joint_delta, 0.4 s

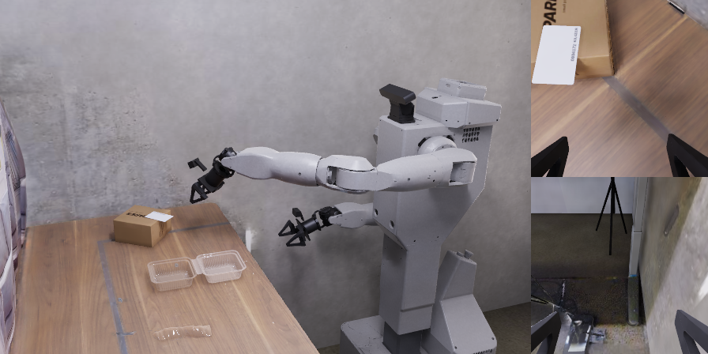R joints 31 -4 -4 126 -5 -26 1, 448 -254 -146, 94 0 -35, 0 -100 0, 89. L joints 95 13 -94 -56 94 50 2, 840 -111 153, 47 -44 -76, -69 -73 0, 76. Torso joints -450. Base. Camera 1229 1747 915, -31 -89 -34, -94 33 0

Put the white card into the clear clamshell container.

R500500500500500500500499 L500500500500500500500501 B519500500
